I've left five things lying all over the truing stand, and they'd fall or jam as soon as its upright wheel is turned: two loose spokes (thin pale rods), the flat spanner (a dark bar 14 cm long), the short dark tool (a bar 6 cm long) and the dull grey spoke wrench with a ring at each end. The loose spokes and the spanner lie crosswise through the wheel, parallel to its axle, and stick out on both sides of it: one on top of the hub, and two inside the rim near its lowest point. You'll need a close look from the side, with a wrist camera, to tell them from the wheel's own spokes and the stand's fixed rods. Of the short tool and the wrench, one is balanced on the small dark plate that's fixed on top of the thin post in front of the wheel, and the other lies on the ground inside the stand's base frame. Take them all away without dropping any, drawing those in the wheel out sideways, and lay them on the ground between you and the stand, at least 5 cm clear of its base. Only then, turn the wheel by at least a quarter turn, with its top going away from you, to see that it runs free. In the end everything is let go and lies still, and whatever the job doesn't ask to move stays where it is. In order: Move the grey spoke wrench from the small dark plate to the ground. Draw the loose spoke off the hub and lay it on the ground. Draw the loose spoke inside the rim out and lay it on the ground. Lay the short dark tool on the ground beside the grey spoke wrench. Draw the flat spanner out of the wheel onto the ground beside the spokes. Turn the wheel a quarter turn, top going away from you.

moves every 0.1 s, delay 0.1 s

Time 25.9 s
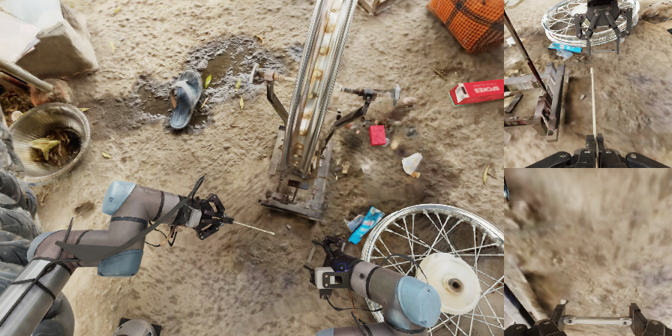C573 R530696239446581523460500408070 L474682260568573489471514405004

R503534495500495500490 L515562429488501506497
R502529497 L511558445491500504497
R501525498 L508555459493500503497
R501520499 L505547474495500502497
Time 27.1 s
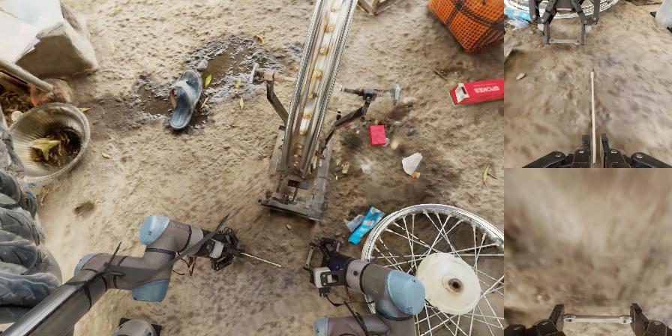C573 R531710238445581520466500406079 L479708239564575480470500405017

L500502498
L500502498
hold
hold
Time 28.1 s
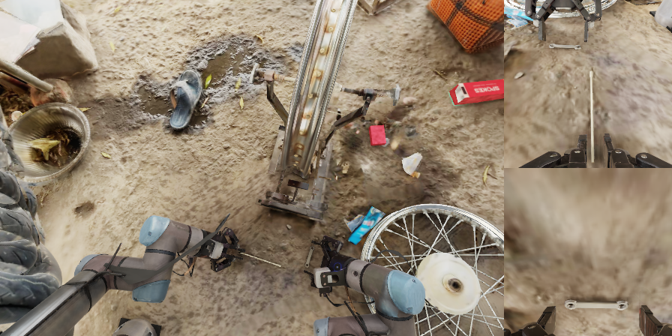C573 R531710237445581520466500406087 L478709238564574480470500405020

R514468517500503499500 L496469531499501498500
R518461526499504498500 L499462544499501497500
R521460540499506498460 L506457562498501495500
R523460551499508497460 L511453576498501494500
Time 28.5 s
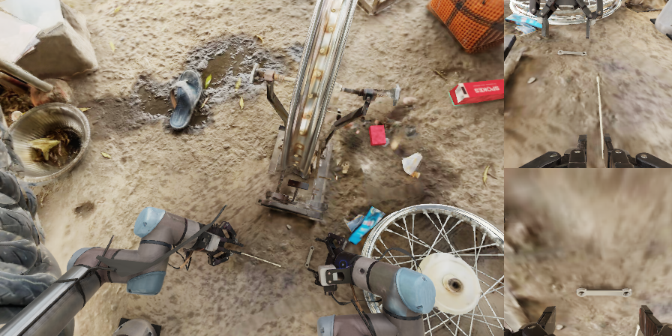C573 R534704241446582520464499407087 L477702244564573479469499405020

R525467561499509497460 L515452585498501494500
R525474568499509496490 L517452591498501493500
R525482572498509496460 L517452594498501493500
R525490573498508496471 L517452595497502493500
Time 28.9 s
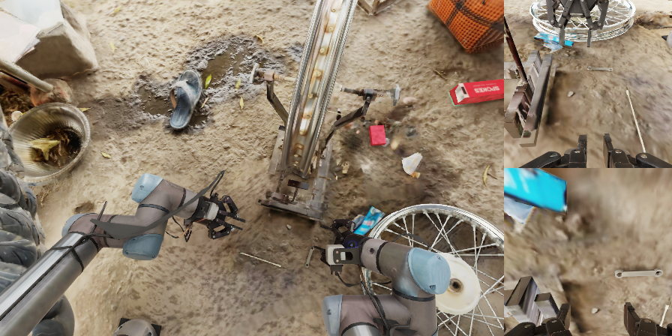C573 R540696254449583523458500409053 L480691264568570477468499405020

R524494572498507497484 L516451595497502493500
R523497570499506498484 L516451596497502493500
R520499567499504499500 L515451596497502492500
R518500565 L515451596498501492500
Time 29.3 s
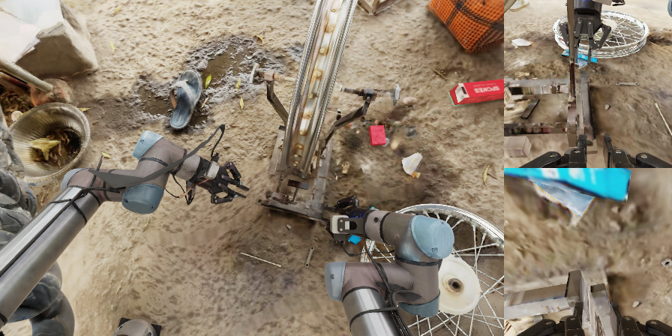C573 R545694271453585525453500412031 L484680286572565474467499406020

R512502563 L515451595498501492500
R507504561 L514451595498501492500
R498507558 L515452596497501493500
R490509555 L515453596497501493500
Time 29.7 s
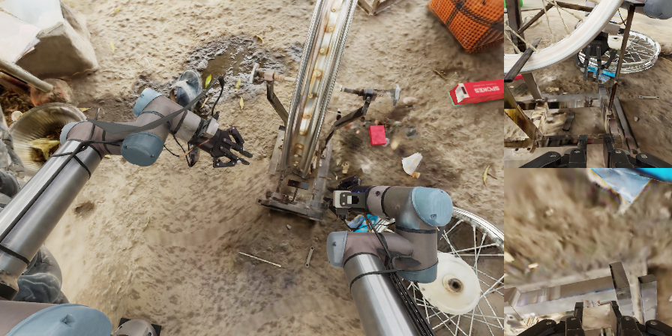C573 R548694286454585525451499413031 L488668309575559472466500406020

R480512549 L519457596497502493500
R472513544 L523460595497502493500
R470513535 L534467585497502493500
R470511527 L544473576497502492500
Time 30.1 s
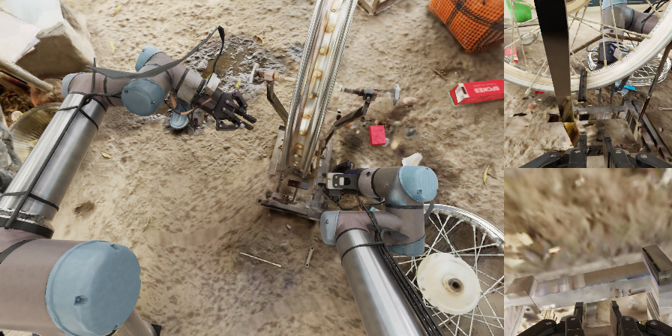C573 R544697298454585525451499413031 L492658333578554470465499406020

R476508518 L551480556498501493500
R483505512 L555486540498501494500
R489503507 L548491524499501495500
R494501504 L540495513499501497500
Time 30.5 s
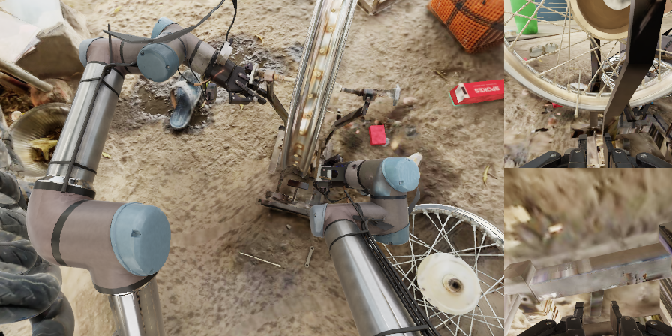C573 R538700303454585525451499413031 L503652349581549468464500407020

R497500503 L527497506
R499500502 L516498503
L509499501
L505499500
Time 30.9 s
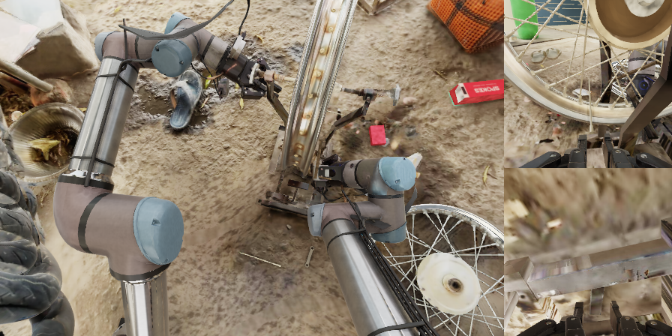C573 R537700304454585525451499413031 L510651351582547467463500407020

L503499500
hold
hold
hold
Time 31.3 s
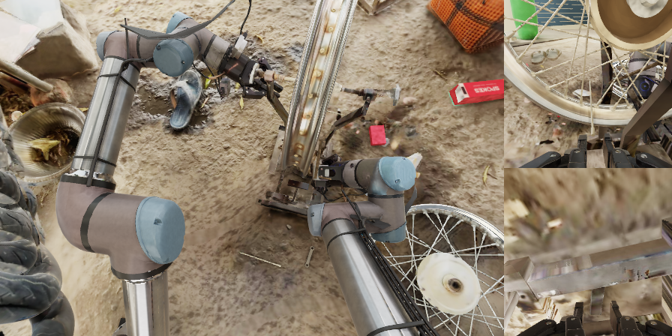C573 R537700304454585525451499413031 L511651351582547467463500407020

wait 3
R497501501 L502501499499499499500
R495503501 L505502498499499498500
R489507504 L512505495498499495500
R484511506501499500500 L518506492498498493500
R480516508 L524506489498498492500
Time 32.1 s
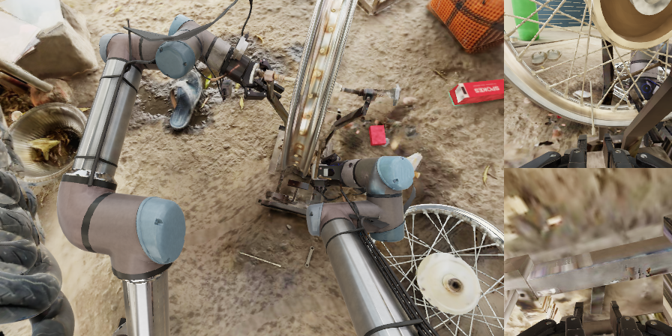C573 R536700305454585525451499413031 L512652351583545467464499407020

R477519509 L528508488497498491500
R479520509 L528508488498498493500
R481520508 L527508488498499494500
R485518506 L523507490499499496500
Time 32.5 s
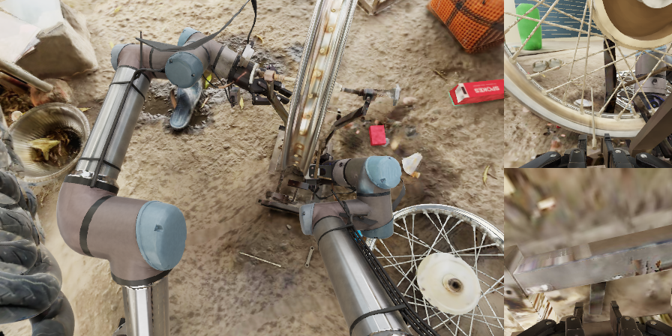C573 R531705307453585525452500412031 L519655348586539468465499406020

R488516505 L519505491
R492512503 L513503494
R495508502 L509501496
R497505501 L505500497
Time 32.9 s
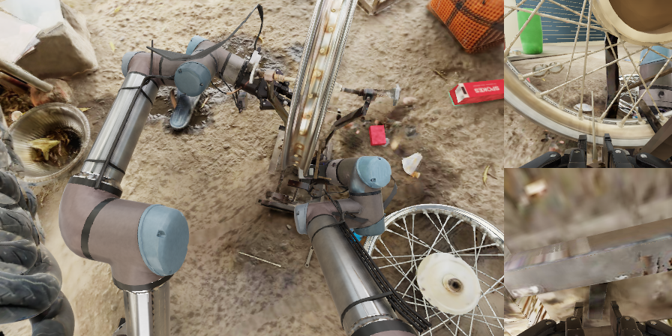C573 R528708308453585525452500412031 L524657346587536468466499406020

R498503501 L503499498
L501498499
L500498499
L500498499
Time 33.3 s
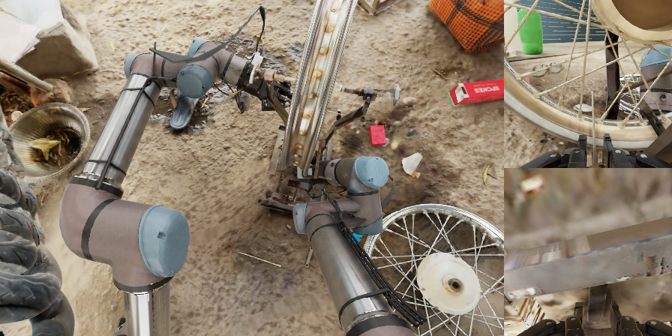C573 R528709308453585525452500412031 L525657346588536468466499406020

L500498499
L500498499
L500497500
L500497500
L500497500
R500501500 L500498500
R500502500 L499498500
R500502500 L499498500
R500503500 L499498500
R500504500
R500504500
R500504500
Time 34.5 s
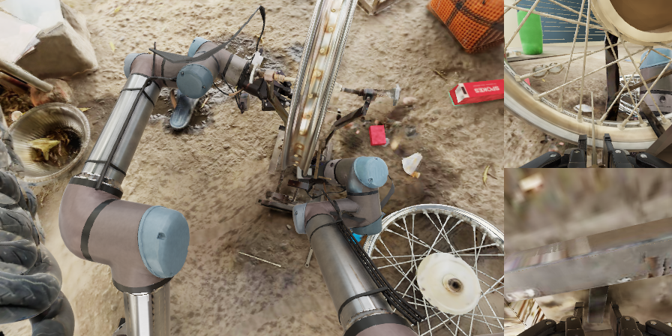C573 R527710308453585525452500412031 L525657346588536468466500406020

R500504500
R499504500
R499505500
R499505500
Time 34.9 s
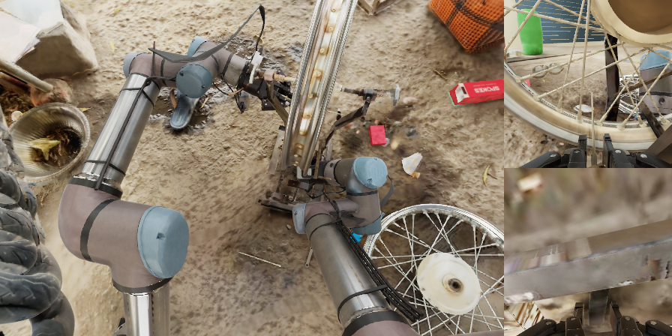C573 R527711308453585526452500412031 L524656346588536468466500406020

R499504500
R500505499
R500500500
hold
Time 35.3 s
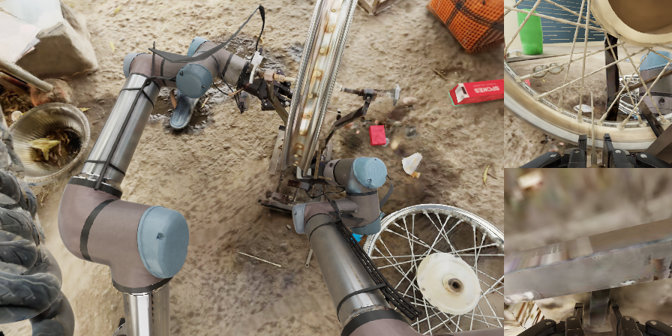C573 R527711309453584526452500412031 L524656346588536468466500406020

R500499500
R500498499
R500497499
R500497499
R500497499
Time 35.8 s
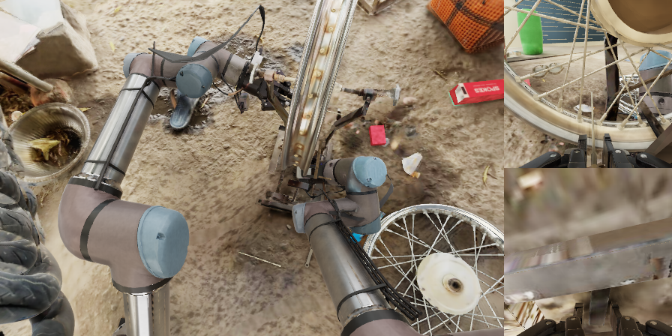C573 R527711309453585525452500412031 L524656346588536468466500406020

R500498500
hold
hold
hold
L501500500500500500480
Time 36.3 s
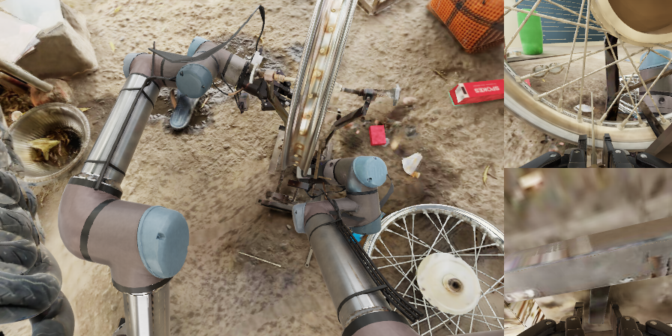C573 R527710309453585525452500412031 L524656346588536468466500406020

L501500500500500500480
R500499500501500500469 L501500500500500500480
R500499500501500500469
R500499500501500500469 L500500500500500500492
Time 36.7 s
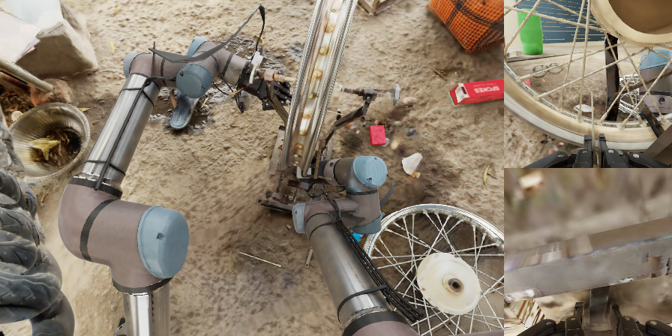C573 R527710309453585525452500412031 L525656346588536468466500406007

hold
R500500499500500500483 L498500501
R500500499500500500486 L496500501
R500500499500500500486 L490500504
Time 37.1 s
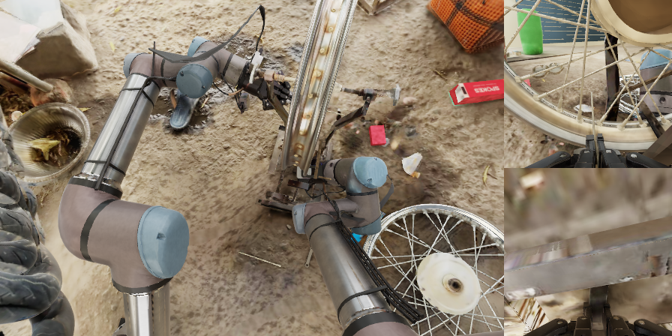C573 R527710309453585526452501412014 L525656346588536468466500406005

R501499499500500500486 L483500507
R502497499 L473500511
R503495498 L465502514
R506490496 L457502516
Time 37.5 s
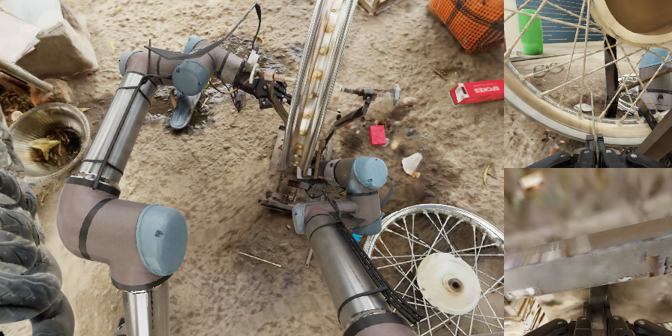C573 R527710309453585526452501412014 L521656347588536468466500406005

R508487495 L451503518
R511482493 L448503519
R512479492 L446503520
R512479493 L445503520
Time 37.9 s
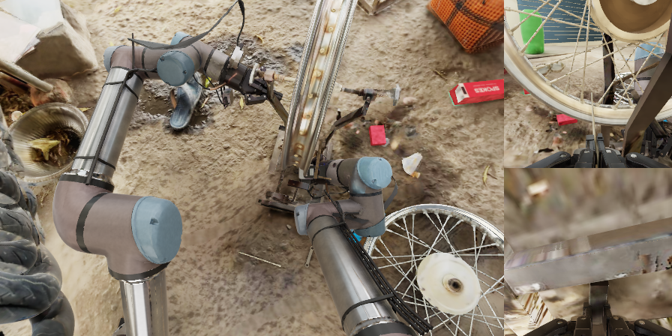C573 R529707308454585526452501412014 L510656351588536468466500406005

R512480493 L445504520
R509484495 L444504520
R507489496 L444504519500498500496
R505493497 L446504517500496500496
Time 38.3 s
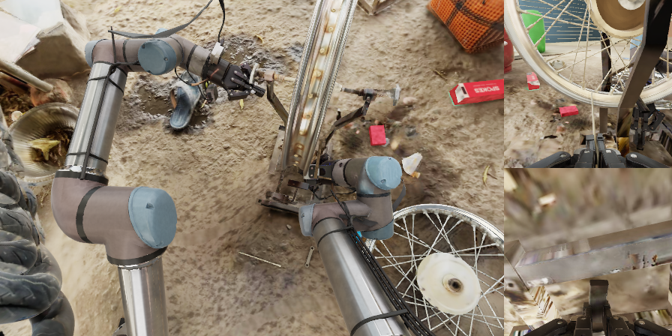C573 R531702306454585526452501412014 L497657356588536468466500406005

R503496498 L449505515500495500496
R502498499 L458505511500494500496
L466503508500494500496
L477500505500496500496
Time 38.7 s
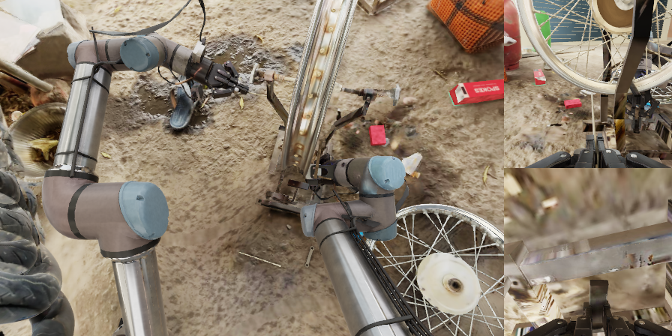C573 R532700306454585526452501412014 L485659359589536471469500405005

L485500503
L492499502
L496499501
L498498500
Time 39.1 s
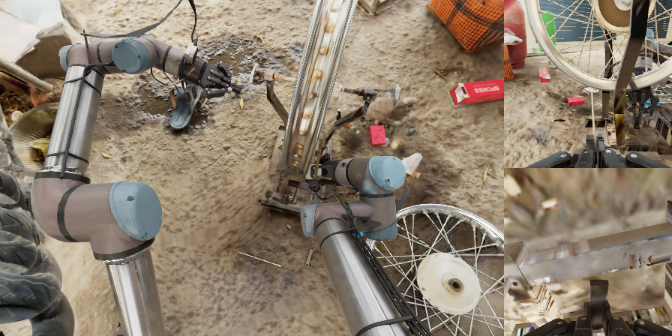C573 R532700306453585526452501412014 L481659360589536473472500404005

L499498500
L499498500
L499498500
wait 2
R503500498 L498500493
R507499497 L496502487501500501496
R517497493 L493507471
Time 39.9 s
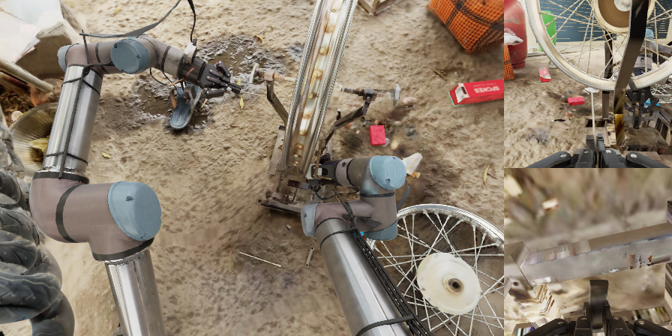C573 R533700306453585526452501412013 L481659360589536474472499404005

R526494489 L490512456
R534491482 L488519438501500503496
R539488476 L487524424501500503496
R538487468 L490530414501501503496
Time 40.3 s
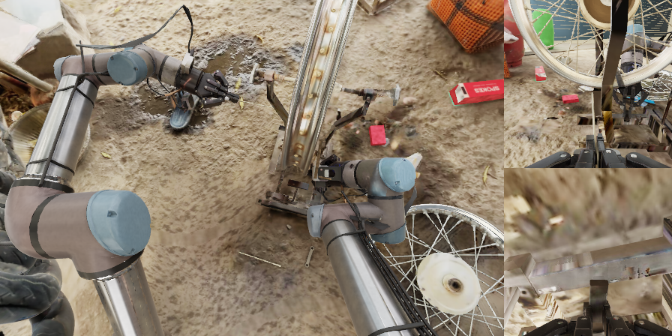C573 R538699303453585526452501412013 L478661351589537474472500404005

R535486461 L493534408501501503496
R526487453 L497536404501501503496
R518489448 L499537403501501503496
R508492444 L499536402501500504496
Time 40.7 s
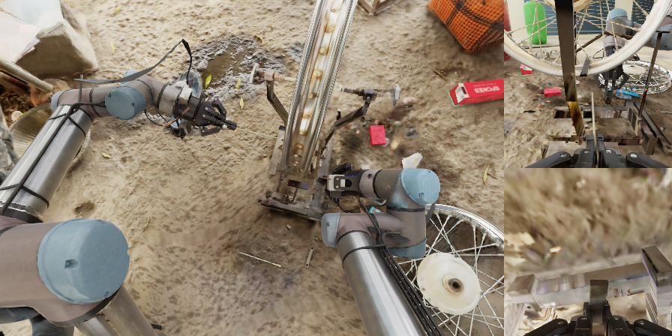C573 R546696295453585526452501412013 L477668330588540474471500404005

R500495441 L498535401501500504496
R492497438500498500490 L498534401501500504496
R487499435500496500490 L498533401501501503496
R479500428500490500490 L501532401501501503496
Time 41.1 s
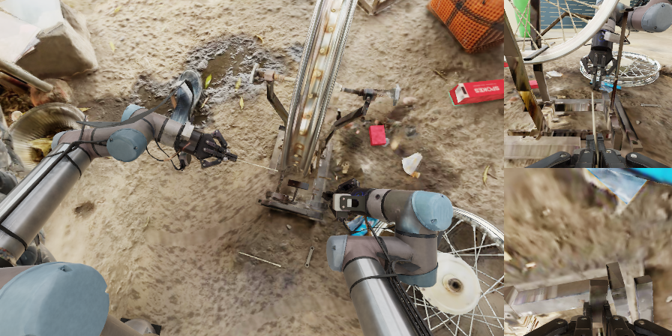C573 R547694281453585526452501412013 L476676307587543474471500404005

R474500422500485500490 L504531402501501503496
R467502415500478500490 L510529402501501503496
R462504409499473500490 L516528402501501503496
R456506406499469500490 L521527402501501504496
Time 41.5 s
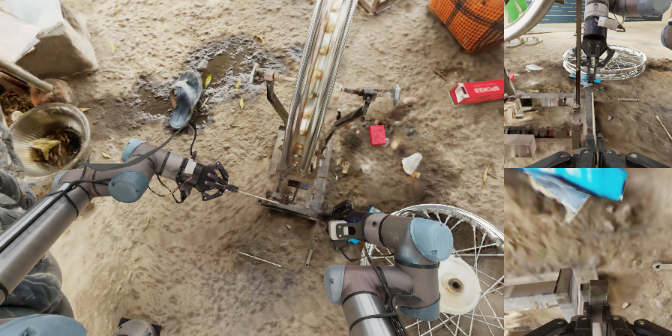C573 R542694263451585521462501407013 L477684283585545474471500404005

R451509404499466500490 L524527403501501504496
R449512407499466500490 L525527407501500503496
R449514410499466500490 L525528411501500503496
R456520423500471500490 L521531426
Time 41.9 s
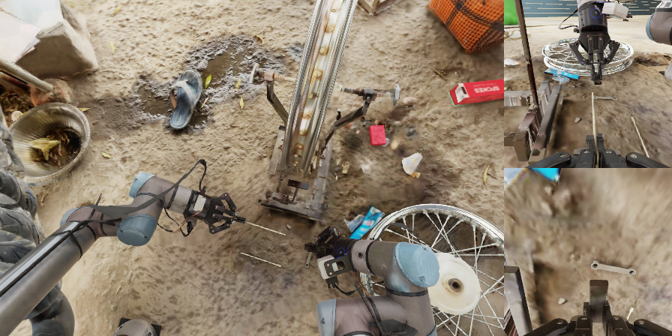C573 R530695241447585506488500401013 L483690261584548474470500405005

R463525435500475500490 L518533439
R474530454500482500490 L512535458
R483533470500488500490 L508535473
R490531482500493500490 L504532484
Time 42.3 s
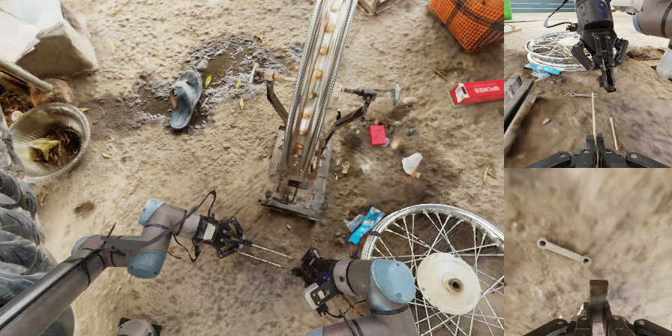C573 R521701225447585495510500400013 L487698245583549474470501405005

R495528490500496500490 L502527492
R498521494500498500518 L501521496500501501516
R499515497500499500518 L501515498500501501516
R499510498499500500518 L501510498500500501516
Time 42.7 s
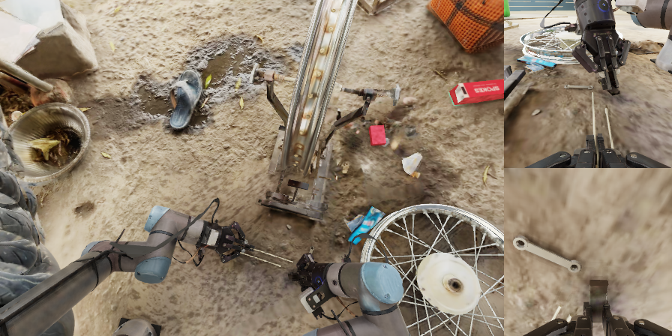C573 R519707222447585493514500401013 L488704243583549474470501405005

R500506498499500500518 L500506498500500501516
R500504498499500500510 L500504499500500500507
R500502498 L500503499
L500502499
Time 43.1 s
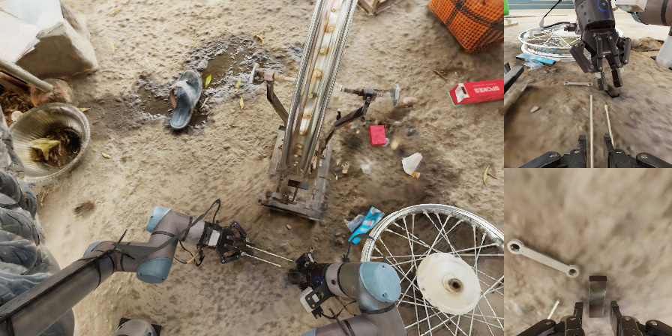C573 R519709222447585492514500401031 L488706242583550474470501405020

hold
hold
R501498499 L498498501
R503494499 L496496501
R509484502500503500500 L492488508501500500500
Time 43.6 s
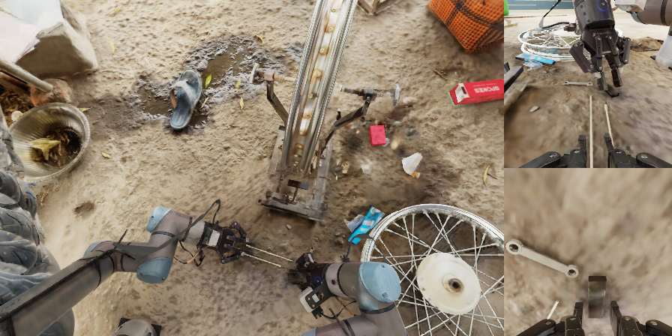C573 R519709222447585492514499401031 L488706242583549474470501405020

R515475506501506501500 L489480515504499500500
R527461513501514502500 L489470531511498500500
R538451519502521503500 L490461545517497499500
R550442526502531504500 L494454562524496499500
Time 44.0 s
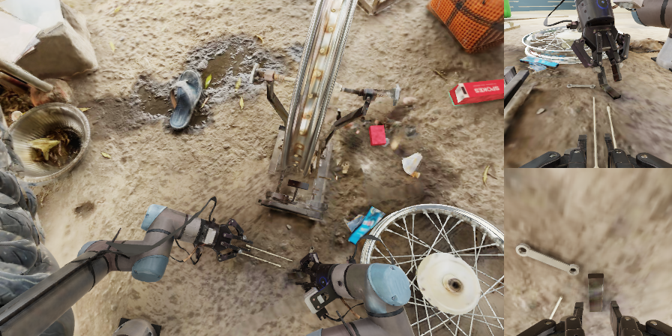C573 R522704223447584495509500400031 L486702246583550476471504404020

R560436531502538505500 L498448575530495498500
R564430532502544505500 L504445584535494498500
R565425531503547506500 L508443589537494498500
R560418526503549506500 L514442591539493498500
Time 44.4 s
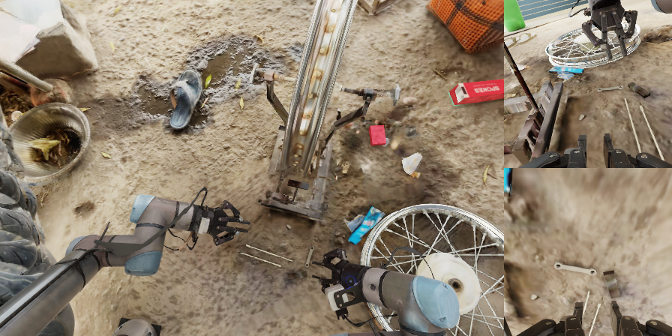C573 R535689230445582512480501402031 L485691262584553492475526407020

R554412520503549506500 L519442591539493498500
R545411514503547506500 L524443591539493497500
R538411508503545506500 L527443590539493497500
R529424505502538505500 L530443590539494497500
